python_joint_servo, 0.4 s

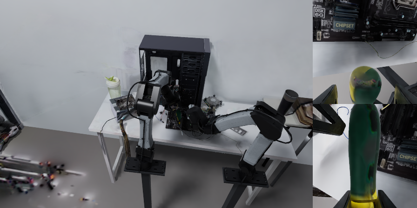R joints 63 86 40 8 17 45, 227 84 120, 61 54 -58, 33 -84 -44, 23. L joints -11 98 80 -70 29 -21, 296 112 153, -6 -48 -88, 18 -87 46, 52. Camera -577 120 979, 74 9 -67, 12 -99 0
right.servo_j([1.096, 1.493, 0.705, 0.134, 0.300, 0.786])
right.gripper.move(0.023)
left.servo_j([-0.184, 1.712, 1.403, -1.226, 0.503, -0.364])
left.gripper.move(0.052)

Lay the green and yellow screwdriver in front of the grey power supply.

right.gripper.move(0.000)
left.servo_j([-0.204, 1.714, 1.354, -1.178, 0.498, -0.390])
left.gripper.move(0.051)
